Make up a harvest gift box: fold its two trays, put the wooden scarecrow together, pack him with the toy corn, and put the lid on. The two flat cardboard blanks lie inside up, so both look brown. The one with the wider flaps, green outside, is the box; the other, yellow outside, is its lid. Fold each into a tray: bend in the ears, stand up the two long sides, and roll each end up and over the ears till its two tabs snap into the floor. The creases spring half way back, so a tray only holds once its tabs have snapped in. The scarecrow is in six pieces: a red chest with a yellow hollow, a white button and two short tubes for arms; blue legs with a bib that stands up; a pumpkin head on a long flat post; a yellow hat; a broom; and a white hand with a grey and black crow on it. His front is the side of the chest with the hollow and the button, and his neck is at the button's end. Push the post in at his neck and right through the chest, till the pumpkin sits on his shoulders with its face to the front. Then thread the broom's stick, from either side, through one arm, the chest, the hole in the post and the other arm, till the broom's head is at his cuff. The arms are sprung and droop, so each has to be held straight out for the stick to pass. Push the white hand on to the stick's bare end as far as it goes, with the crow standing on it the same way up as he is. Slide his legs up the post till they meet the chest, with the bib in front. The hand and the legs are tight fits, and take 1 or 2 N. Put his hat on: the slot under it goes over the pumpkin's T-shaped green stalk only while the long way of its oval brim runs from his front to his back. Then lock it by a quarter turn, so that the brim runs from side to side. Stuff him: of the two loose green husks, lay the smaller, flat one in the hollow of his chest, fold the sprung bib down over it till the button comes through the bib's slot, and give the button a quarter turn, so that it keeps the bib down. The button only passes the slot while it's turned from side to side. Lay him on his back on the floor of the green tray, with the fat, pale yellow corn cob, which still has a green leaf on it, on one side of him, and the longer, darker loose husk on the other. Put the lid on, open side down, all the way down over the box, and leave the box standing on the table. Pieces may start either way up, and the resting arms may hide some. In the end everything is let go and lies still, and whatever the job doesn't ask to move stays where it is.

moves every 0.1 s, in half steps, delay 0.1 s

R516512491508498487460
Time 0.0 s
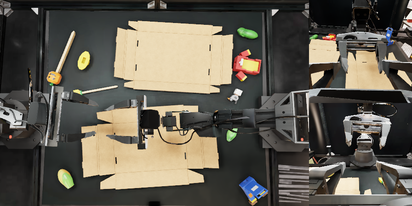C586 R465663246400502498502501400067 L463654250596528497501508600067

R531524483519496473460
R543520477524492468460
R546512468526490468465
R547510464526488468478 L524518504506496513488
R547512466524486470495 L547538508509492528488
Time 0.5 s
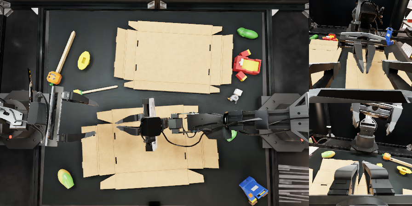C586 R473671243404528497508517402000 L463656250595531498500508600062

R531504475516490480500 L544524506510492522494
R531504477516488478500 L540522505512494524500
R539512473521486473500 L541524509513492531500
R546514468524482470500 L537534509507490540500
R549516464524480470500 L531536508501488541500
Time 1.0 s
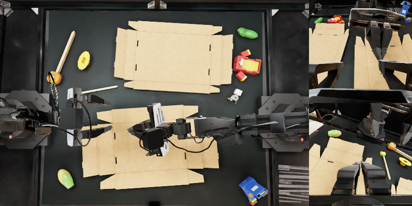C586 R482677239413549494522528406000 L472667253583555509493495600056

R547516466524478470500 L508536503497492540500
R546518468522476469500 L485534503495494540500
R544516469520476469500 L489530502491496541500
R542512467517476471500 L503528507487496540500
R538508468517476473500 L515526509481496537500
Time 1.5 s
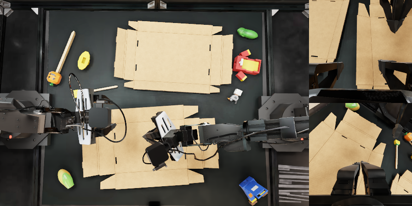C586 R493686234432573492546534418000 L470679254559580509492494600056

R536506468517474473500 L521524508476498534500
R536506470515472472500 L523522506470500531500
R536508470515472472500 L525522507467500527500
R534510468513472470500 L526518505462500522500
R536516470514472468500 L526518503460502517500
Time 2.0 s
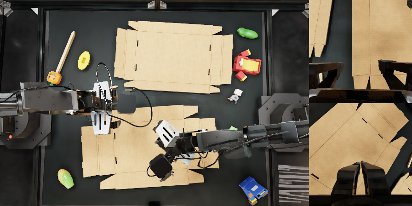C586 R503690229453588491569530434000 L472689255534594490492513599056

R536520470512470468500 L528514505457502513500
R536520470512470470500 L526512503456502508500
R522512478506480479500 L522500504471500501500
R518508477505482483500 L522496504474500497500
R518508479505482483500 L522496502473502493500
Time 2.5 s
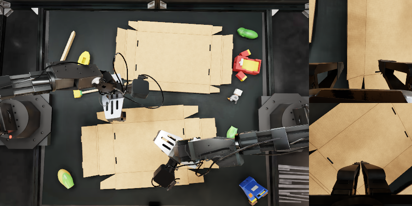C586 R510695225475596492584518449000 L475695255524590464491539592056

R518508477505480481500 L520498504472500495500
R509504481502486488500 L517492507483498495500
R507502485502488490500 L514484502493500493500
R507502485502488490500 L512480502499502492500
R509502483502488488500 L512480502499502492500
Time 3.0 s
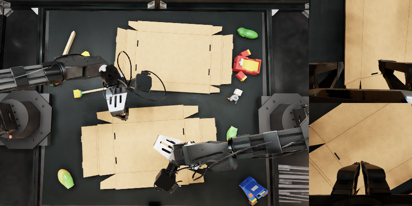C586 R514697223487599493590509458000 L476697255524585453490550586056

R509502481500488490500 L512480502501502492500
R509502483500488490500 L511482504501502492500
R505502483499488492500 L508484503501500494500
R502498486501492494500 L508486503
R498496487500494498500 L506488503
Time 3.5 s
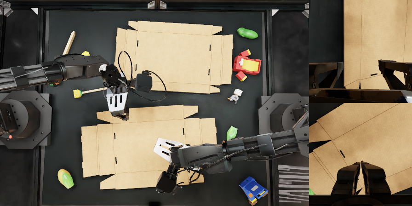C586 R517699222495600494593502463000 L477696256525585453491550586056

R496494489 L504492501
R495494491
R494494491
R495494491
R497496493
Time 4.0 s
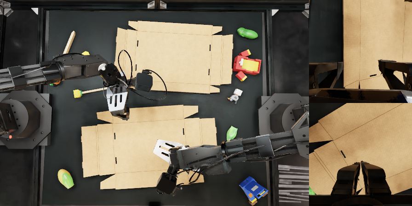C586 R516699221495600494593502464000 L477695256526585453492550586056

R497498493
R499498496
hold
hold
hold
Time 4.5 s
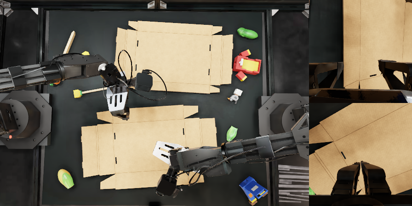C586 R516699221495600494594502465000 L477695256526585453492550586056

R498506502
R496512501
R493516503
R493516503
R493516503
R493514505
R493516505
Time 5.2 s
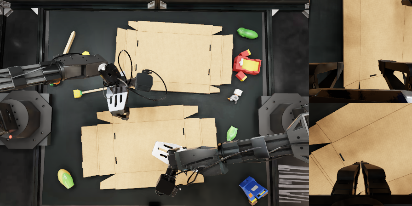C586 R515702220496600494594502466000 L477695256526585453492550586056

R493516507
R493516507
R493514507
R495516507
R495514507
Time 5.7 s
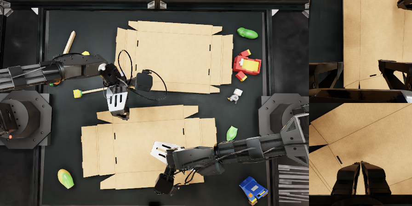C586 R514705220496600494594502466000 L477695256526585453492550586056

R497514506
R499516508
R501518508
R503516507
R505518509
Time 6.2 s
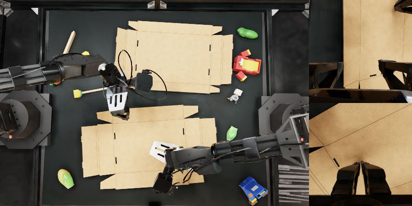C586 R513708220494600494594503466000 L477695256526585453492550586056

R506522509
R506522509
R509520508
R509522508
R500500500500500500500
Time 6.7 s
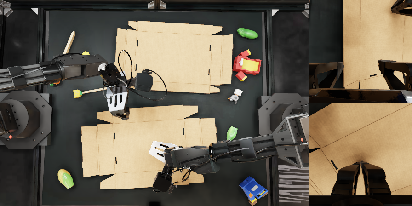C586 R513710220494600493594503466000 L477695256526585453492550586056

R500500500
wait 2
R507512505501502496500 L489526502
R515522509504502491500 L479552504
R524532512504502487500 L481574503
R534544516505500485500 L490582498
R532542516504500487500 L496558477
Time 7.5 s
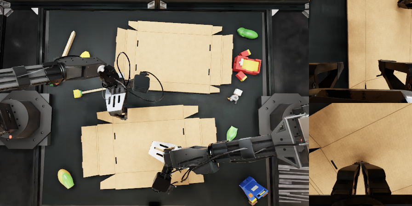C586 R513710220495600494594502466000 L475704256527585454493549587056

R530540515504502487500 L498530457
R528538513504500489500 L495500459
R530540513504500489500 L497478471
R530540513504500487500 L498468479506498503500
R530540513504500487500 L498466475514500502500
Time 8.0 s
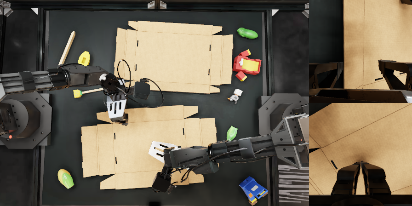C586 R513710220495600494594502466000 L475704251526585455490549587056

R530540513504500487500 L501476462528502501500
R528540513504500489500 L502486456536502502500
R528540513504500489500 L500498453542504501500
R528538513504502489500 L500504455544506502500
R530540513504500487500 L499518461544506502500
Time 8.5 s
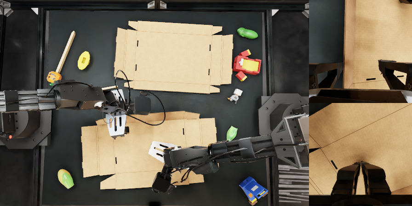C586 R513710220495600494594502466000 L476701244525595479488525596056

R530540513504500487500 L500526465546506502500
R530540513504502487500 L502524476546506502500
R528540513504500489500 L505520483546508502500
R528540513504500489500 L508528489542506501500
R530540513504502487500 L508534491534506502500
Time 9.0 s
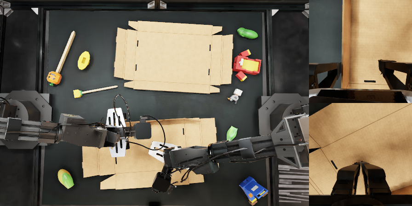C586 R513710220495600494594502466000 L475705240522597511488492599056

R528538513504500489500 L507530493524506500500
R530540513504500487500 L509522495514504500500
R530540513504502487500 L507516493506502499500
R530540513504500487500 L504518491
R528540513504500489500 L502518490500500500500
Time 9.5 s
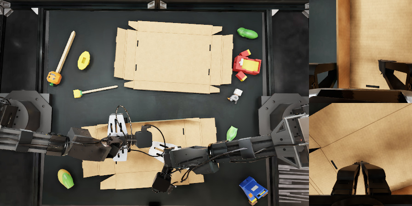C586 R513710220495600494594502466000 L475709240522595520490481598056

R528540513504502489500 L500518490
R530540513504500487500 L493518493501502504500
R530540513504500487500 L489520494501500506500
R530540513504502489500 L484522497503500507500
R528540513504502489500 L488518498501500506500
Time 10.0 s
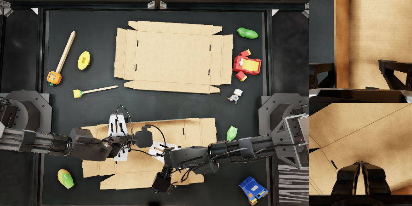C586 R513710220495600494594502466000 L475711240520596521490481598056

R530538513504500487500 L491516496
R528538513504500489500 L493514495
R530540513504502489500 L491514496
R528538513504502489500 L493512495
R528538513504500489500 L493512495
R530540513504500487500 L493512495
R530540513504502487500 L493512495
R530540513504502489500 L493512495
R535514498503500494500 L493512495
R542490481500500500500 L493512495
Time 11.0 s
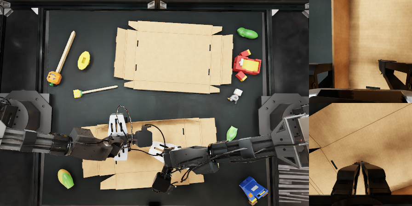C586 R513710220495600494594503466000 L474711240520596521490481598056

R539494485 L493512495
R548480504498512500500 L493512495
R556466526498526502500 L493512495
R553460536497530504500 L493512495
R548458547497536506500 L487518496501500506500
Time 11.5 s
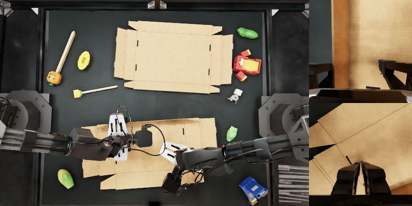C586 R523706220495600494591502458000 L474711240520596521490481598056

R549460557497542506500 L478524496503498509500
R538466560497546508500 L480524496501500508500
R529474556497546506500 L482520497501500506500
R523482553497546506500 L482520497501500508500
R521484554497546506500 L480522496501500508500
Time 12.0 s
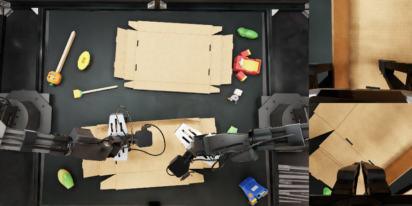C586 R530699231488599494571504430000 L474711240520596521490481598056

R518484558497546508500 L482520497501500508500
R518486558497546506500 L483520495501500506500
R516486558497546506500 L482520497501500506500
R516486556497546506500 L483520495501500506500
R516486556497546506500 L482522497501500508500
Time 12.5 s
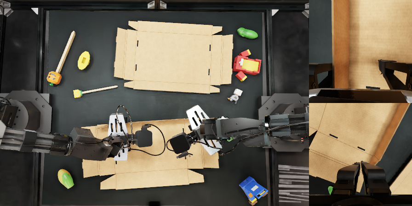C586 R533695242481598496543504410000 L474711240520596521490481598056

R518488556497546506500 L480522496503500509500
R519490554497546506500 L482520497501500508500
R519492554497546506500 L482520497501500506500
R513518539499530504500 L483520495501500506500
R510546524500516502500 L482522497501500508500
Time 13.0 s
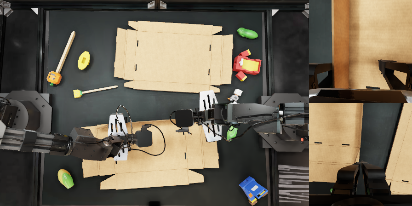C586 R535693253476597500512503401000 L474711240520596521490481598056

R508560501500506500500 L480522496503500509500
R509562485 L482520497501500506500
R503542462 L482520497501500506500
R496526442 L482522497501500508500
R493494448 L483522495503500509500
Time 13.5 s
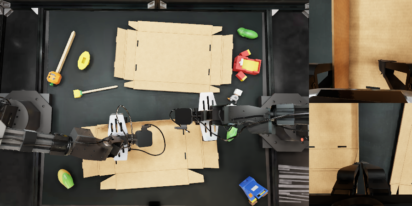C586 R534702248475597500508502400000 L474711240520596521490481598056

R485466461 L482520497503500509500
R489456457505510505500 L482520497501500506500
R493452446508520514500 L482522497501500506500
R492466430511524520500 L482520497501500506500
R489482423514526525500 L480522496503500509500
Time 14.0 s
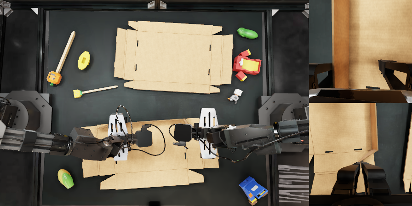C586 R533695236472596506496505400000 L474711240520596521490481598056

R490492443511516518500 L483522495503500509500
R492498444511514518500 L482520497501500508500
R488500443513524519500 L482520497501500506500
R491500448512516514500 L482520497501500506500
R492500442513514517500 L482522497503500509500
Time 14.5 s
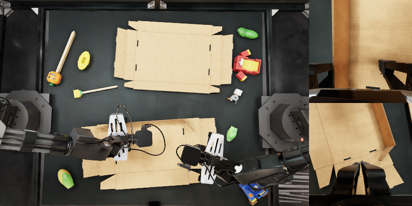C586 R532694220461590518478510403000 L474711240520596521490481598056

R489500439513524519500 L482522497503500509500
R491500450511518516500 L482520497501500506500
R492498444513516517500 L483520495501500506500
R489498439513524521500 L482522497501500506500
R491498448511520516500 L480522496503500509500
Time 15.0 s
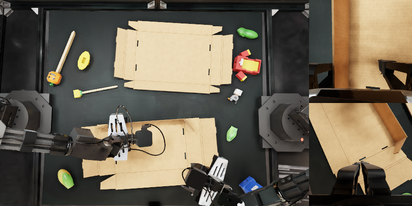C586 R530694208454583532458512410000 L474711240520596521490481598056

R492498442513518517500 L483522495503500509500
R489496439513526521500 L482520497501500506500
R490498452511520516500 L482520497501500506500
R491496446511520516500 L483520495501500506500
R489496449511522518500 L482522497503500509500
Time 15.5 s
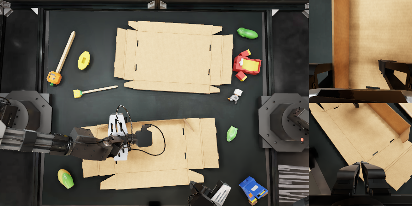C586 R529694195452575545442512419000 L474711240520596521490481598056

R491496450511522518500 L482522497503500509500
R496510465508514514500 L482520497501500506500
R493516481506508509500 L482520497501500506500
R491520492505504507500 L482520497501500506500
R493518495503502507500 L482522497503500509500
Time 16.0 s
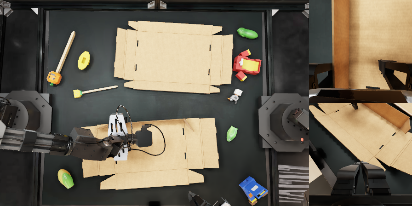C586 R528697187453569554433512427000 L474711240520596521490481598056

R493514495501502506500 L482522497503500509500
R495510495501502506500 L482520497501500506500
R495508495503502507500 L483520495501500506500
R493508495503502507500 L483522495501500506500
R495508495503502507500 L482522497503500509500
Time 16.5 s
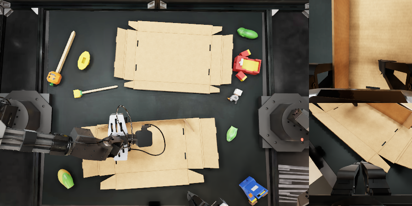C586 R528701185452568556432511428000 L474711240520596521490481598056

R494502499 L483522495503500509500
R496498501 L483520495501500506500
R495494503 L482522497501500508500
R495492503 L483520495501500506500
R496492501 L483520495501500506500
R496492501 L482520497501500506500
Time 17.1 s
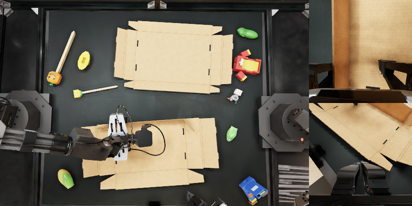C586 R528702185452567556431510428000 L474711240520596521490481598056

R498496502 L480522496503500509500
R498498502 L480522496503500509500
L483520495501500506500
L482520497501500506500
L482520497501500506500
